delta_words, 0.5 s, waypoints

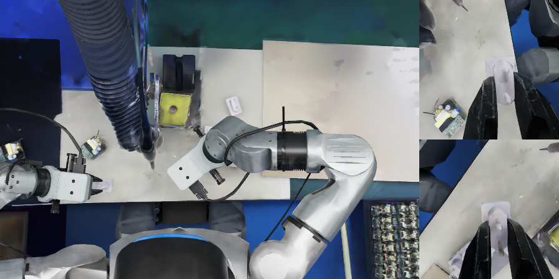R 32 749 26, -27 94 -23, -62 2 79, 12. L -167 751 -15, 68 73 -7, -11 1 -99, 12. Camera 857, 8 99 10, 100 -8 0

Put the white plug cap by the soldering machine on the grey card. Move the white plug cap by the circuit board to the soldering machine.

R right 60 down 22 away 67 tipaway 1 ccw 26 close 12 L right 98 down 26 near 20 tipnear 1 ccw 12 tipright 12 close 12
